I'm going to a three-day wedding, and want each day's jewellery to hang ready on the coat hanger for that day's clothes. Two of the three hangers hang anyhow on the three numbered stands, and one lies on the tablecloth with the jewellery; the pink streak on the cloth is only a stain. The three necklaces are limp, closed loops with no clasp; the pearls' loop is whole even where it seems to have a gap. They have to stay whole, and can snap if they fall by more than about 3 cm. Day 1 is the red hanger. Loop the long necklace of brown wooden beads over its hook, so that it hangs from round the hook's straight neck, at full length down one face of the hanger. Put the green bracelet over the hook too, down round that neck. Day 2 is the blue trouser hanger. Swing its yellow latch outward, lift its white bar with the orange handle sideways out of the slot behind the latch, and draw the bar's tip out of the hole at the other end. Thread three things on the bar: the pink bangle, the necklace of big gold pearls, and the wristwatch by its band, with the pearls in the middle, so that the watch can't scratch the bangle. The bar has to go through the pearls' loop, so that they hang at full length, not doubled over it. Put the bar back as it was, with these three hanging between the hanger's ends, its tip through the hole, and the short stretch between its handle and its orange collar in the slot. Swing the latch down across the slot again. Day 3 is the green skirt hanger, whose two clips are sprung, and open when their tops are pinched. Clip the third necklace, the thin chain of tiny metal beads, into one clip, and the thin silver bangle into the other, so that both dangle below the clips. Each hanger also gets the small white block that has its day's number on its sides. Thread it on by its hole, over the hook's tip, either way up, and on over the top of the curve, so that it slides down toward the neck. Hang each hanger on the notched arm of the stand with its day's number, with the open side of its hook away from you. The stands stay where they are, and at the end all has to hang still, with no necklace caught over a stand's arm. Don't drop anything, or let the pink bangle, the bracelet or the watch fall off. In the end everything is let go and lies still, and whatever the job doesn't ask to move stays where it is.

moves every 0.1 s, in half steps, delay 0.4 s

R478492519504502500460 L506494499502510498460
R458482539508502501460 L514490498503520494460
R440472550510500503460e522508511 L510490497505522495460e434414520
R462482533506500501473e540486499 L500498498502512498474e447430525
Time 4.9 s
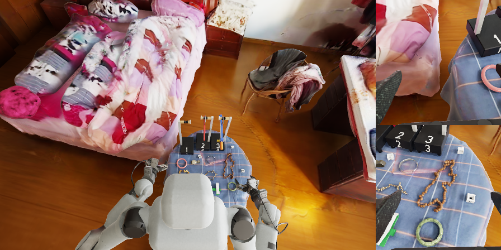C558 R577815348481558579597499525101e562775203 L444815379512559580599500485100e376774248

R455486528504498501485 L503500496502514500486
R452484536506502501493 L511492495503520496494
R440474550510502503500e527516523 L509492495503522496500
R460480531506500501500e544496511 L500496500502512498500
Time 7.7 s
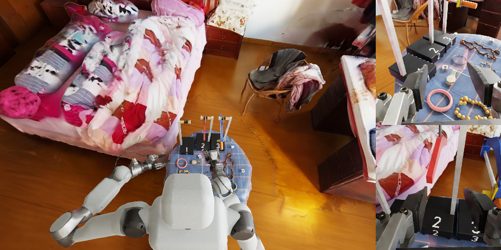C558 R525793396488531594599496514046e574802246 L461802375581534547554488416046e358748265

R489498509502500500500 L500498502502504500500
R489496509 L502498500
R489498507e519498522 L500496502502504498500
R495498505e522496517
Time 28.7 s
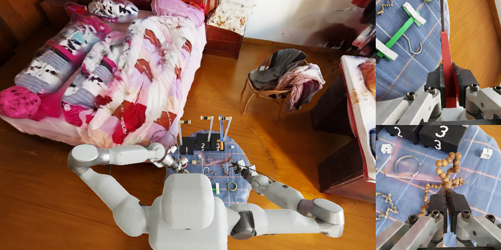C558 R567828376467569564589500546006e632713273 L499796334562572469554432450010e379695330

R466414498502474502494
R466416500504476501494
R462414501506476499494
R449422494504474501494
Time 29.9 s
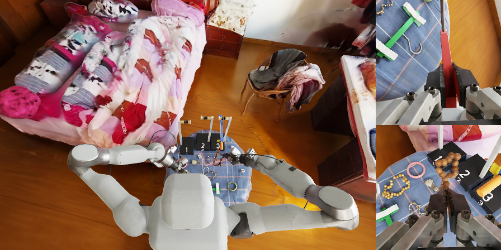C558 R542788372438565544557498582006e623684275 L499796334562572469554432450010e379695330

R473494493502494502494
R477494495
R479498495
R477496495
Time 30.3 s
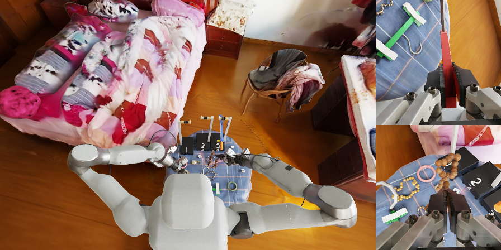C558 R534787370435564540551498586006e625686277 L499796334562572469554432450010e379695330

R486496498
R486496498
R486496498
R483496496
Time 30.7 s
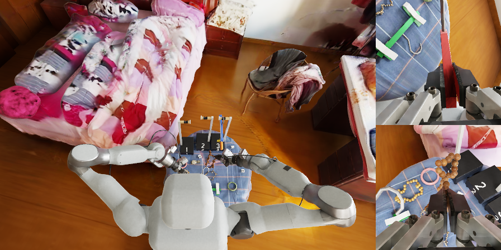C558 R531787369435564540550497586006e625687277 L499796334562572469554432450010e379695330

R483496496
R486498498
R490496497
R494496499
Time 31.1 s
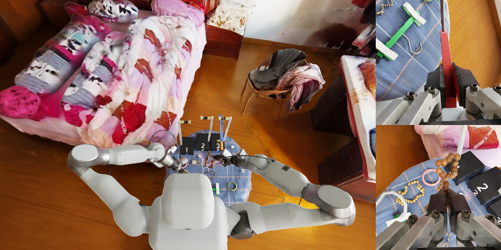C558 R529787369435564540550497586006e625688278 L499796334562572469554432450010e379695330

R496496500
R498496500
R498496500
R498496500
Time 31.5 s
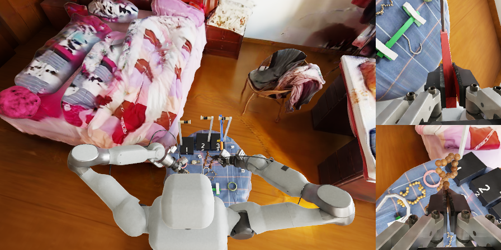C558 R527787368434564540550498587006e626688278 L499796334562572469554432450010e379695330

R496496500
R496496500
R496498500
hold
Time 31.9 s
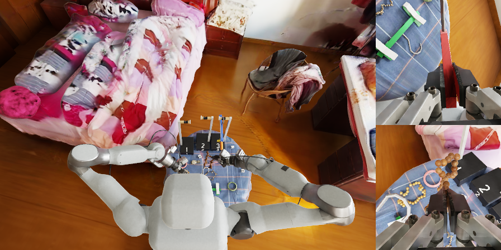C558 R527787368434564540550498586006e626688278 L499796334562572469554432450010e379695330

hold
hold
hold
hold
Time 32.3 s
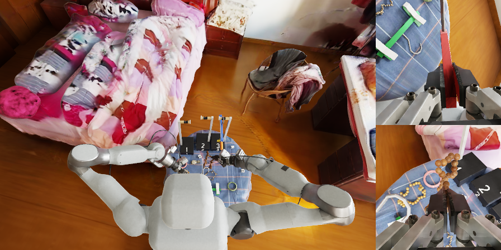C558 R527787368434564540550498587006e626688278 L499796334562572469554432450010e379695330

hold
hold
hold
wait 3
L502496520
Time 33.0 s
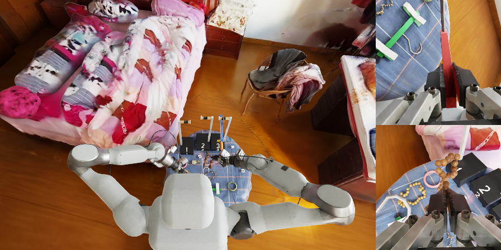C558 R527787368434564540550497587006e626688279 L499796334562572469554432450010e379695330

L507492539
L511490553500498500490e537468524
L514490551e545460525
L513490553
L517490552
L522488548e549468522
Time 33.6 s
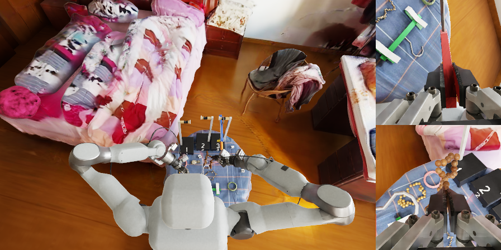C558 R527787368434564540550497587006e626688279 L501794339563571468553431451010e382694332

L525486543e557462523
L522488548
L520488548
L516492530e544472511
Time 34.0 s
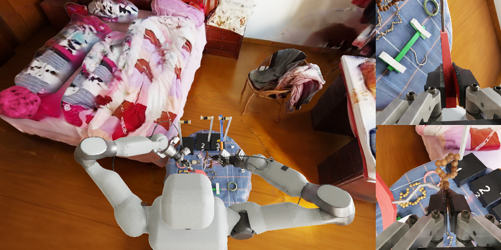C558 R527787368434564540550497587006e626688279 L505792348563571468553431451010e390688336

R498506502502500504495 L513494523e549464508
R496512502503500508495 L507496523
R500518502503500508495 L509494527
R504516503503500506495 L511494521e541474505
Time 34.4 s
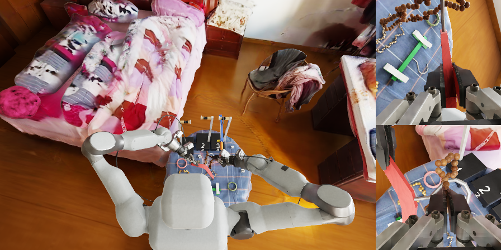C558 R527787368434564540550497587006e626689279 L509789356563571469553431451010e399683340

R504512503 L509496511e549466502
R502512502502502504495 L499502508
R500512502503502506495 L495502507
R500516502503502508495 L499498504e534474496
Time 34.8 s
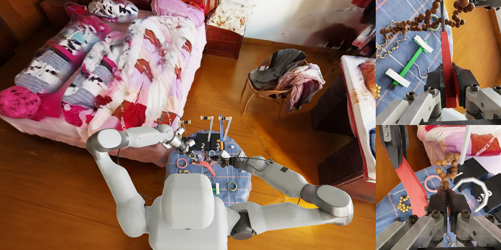C558 R526788369431559541549497587006e627693279 L511788360563571469553431451010e406679341

R502516504503500506495 Le542468495
R502516502503500506495 L499500504
R500510500 L500498504
R502506500 L502496504
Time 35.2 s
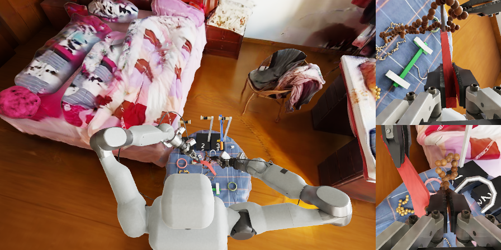C558 R525790369429555543550497587006e629697279 L511789360562572469554431451010e412675341

R502504500 L502496504e514490498
R502504500 L502496504e514490498
R502504498 L500498504
R502504498 L502498504
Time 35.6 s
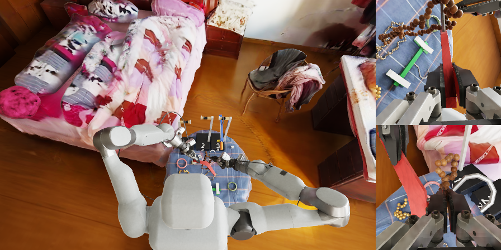C558 R525792370427553544550497586006e630701279 L511789360562572469554432451010e416671341

R502504500 L502498504
R502504498 L502498504
R502504498 L502498504
R504504498 L502498504
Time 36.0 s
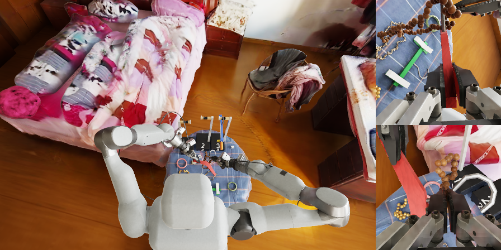C558 R525792370427552544550497586006e630701279 L511789360562572469554432451010e417671341

R504504498 L500498502
R502504498 L500498502
R502504498
R502504498
R502504498
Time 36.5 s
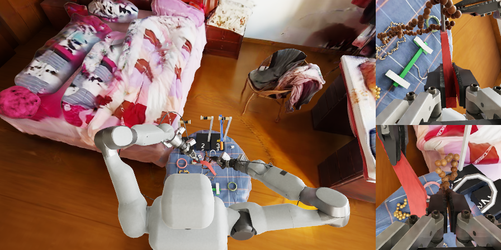C558 R525792370427552544550497586006e630701279 L511789360562572469554432451010e418671341

R502504498
R501504496
R501504496
R502504498
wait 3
R500502498498500500515
R500502498498500500515
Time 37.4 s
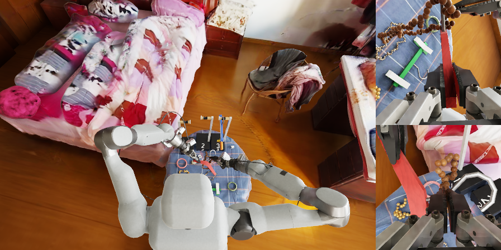C558 R525792370427553544550497586006e630701279 L511789360562572469554432451010e417670341

R500500500500500500512
R500496504 L500502496
R500496504 L500502496
R500496504 L500502496
R500496504 L500502496
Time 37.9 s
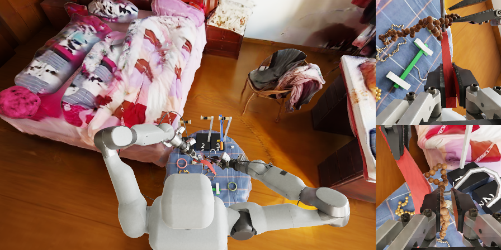C558 R525793369427553543550498587019e630701279 L511788361563572470554432451010e417670340

R523484489502500500508 L500502496
R547474474500500500508
R559474469500500498507
R555506469500500496500 L492502497507502493490e497492492
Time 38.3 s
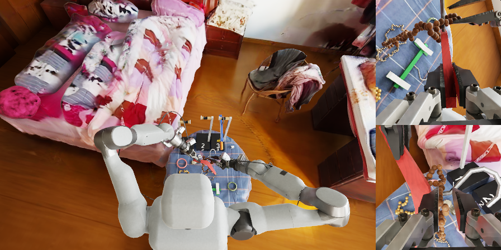C558 R526792369427553543550498587020e628696278 L511788361562572470554432451010e417670340

R548538468497498494500 L482502498515502488490e476494487
R546550468495498495500 L471504497517502488490
R543554473497498494500 L473500497516502486490
R541560473497496494500 L475500497516504484490
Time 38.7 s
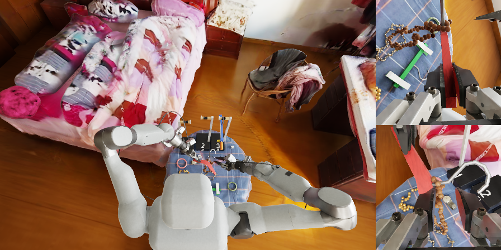C558 R534789363427553543549497587027e625688275 L511788361564571470552432449010e416670340

R537562475495498495500 L475500497516504484490
R539562475495498495500 L475500497516502484490
R537560473497498494500 L477502495516502484490
R539560473497498494500 L477502495516502486490
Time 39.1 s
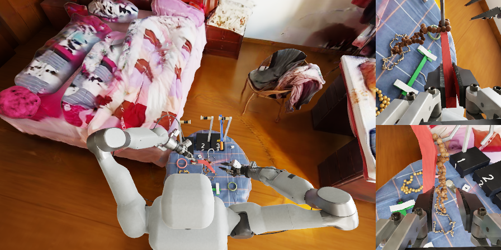C558 R542799357428557539545497589028e625687276 L506789361570568478544434439010e409671337

R537560473495496495500 L477504497516502486490
R539562475495496495500 L475504497518502484490
R537560475497498494500 L475504497516502484490
R539562473497498494500 L477508497516502484490
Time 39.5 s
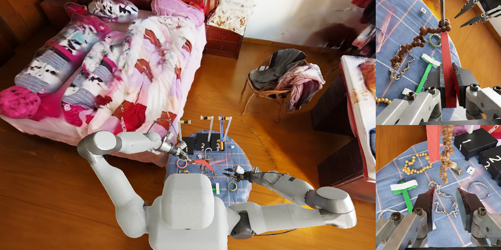C558 R549811351429561536543496590028e627692277 L502789361577562484535438429010e399674334

R539562473498498496500 L480508500516504484490
R539562475498498496500 L478510499516502486490
R537562473495496495500 L478512503516502486490e458542489
R537562473495496495500 L478516503516502484490e459548491
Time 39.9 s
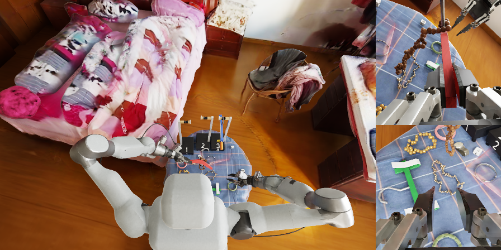C558 R556823346430564532540497592028e629698277 L498789361583555490527445421010e391679331

R538558477497498494500 L481514506516502484490
R538558477497498494500 L483516506516502484490
R536554477497496494500 L483516506516502486490
R530546482 L482516504513500488490
